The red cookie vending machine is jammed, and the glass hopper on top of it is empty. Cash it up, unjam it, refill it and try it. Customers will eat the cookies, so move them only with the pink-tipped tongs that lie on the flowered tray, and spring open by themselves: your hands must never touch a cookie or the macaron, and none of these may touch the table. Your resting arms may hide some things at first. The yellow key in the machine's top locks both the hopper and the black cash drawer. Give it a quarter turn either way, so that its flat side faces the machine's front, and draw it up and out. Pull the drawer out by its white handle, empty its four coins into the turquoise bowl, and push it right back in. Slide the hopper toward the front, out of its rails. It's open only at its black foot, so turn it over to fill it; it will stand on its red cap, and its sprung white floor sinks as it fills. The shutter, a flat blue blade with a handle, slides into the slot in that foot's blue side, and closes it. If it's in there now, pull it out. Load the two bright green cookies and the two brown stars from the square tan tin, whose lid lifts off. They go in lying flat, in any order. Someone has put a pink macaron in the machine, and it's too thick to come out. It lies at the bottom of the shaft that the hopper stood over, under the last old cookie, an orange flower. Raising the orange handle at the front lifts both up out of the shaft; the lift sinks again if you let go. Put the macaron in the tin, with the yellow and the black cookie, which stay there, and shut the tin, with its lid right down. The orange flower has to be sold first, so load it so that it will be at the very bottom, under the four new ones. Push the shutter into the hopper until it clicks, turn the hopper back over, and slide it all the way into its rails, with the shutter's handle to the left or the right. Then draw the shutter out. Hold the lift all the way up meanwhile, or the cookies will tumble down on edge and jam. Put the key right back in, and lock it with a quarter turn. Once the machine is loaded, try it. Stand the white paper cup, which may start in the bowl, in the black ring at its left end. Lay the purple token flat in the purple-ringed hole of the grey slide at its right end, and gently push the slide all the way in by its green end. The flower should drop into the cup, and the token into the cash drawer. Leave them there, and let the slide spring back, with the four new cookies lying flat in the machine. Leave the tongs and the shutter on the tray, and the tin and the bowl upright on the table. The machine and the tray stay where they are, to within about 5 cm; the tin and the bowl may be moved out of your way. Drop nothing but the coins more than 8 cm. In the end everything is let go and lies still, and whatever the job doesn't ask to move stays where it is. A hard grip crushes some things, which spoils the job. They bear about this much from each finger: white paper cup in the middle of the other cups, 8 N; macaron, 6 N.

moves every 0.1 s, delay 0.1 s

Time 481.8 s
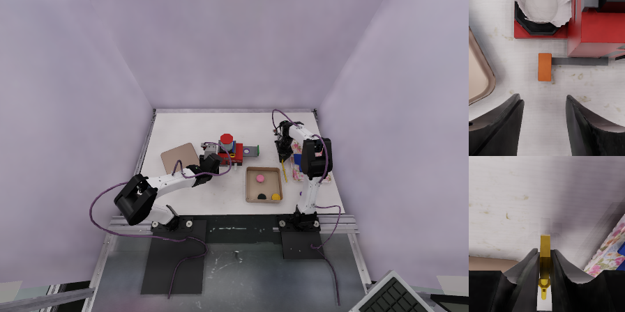C559 R571730379499600502600501508008 L471716368499563578600501500045

R500479503504500500493
R500480504504500500493
R500481504504500500493
R500481505504500500493
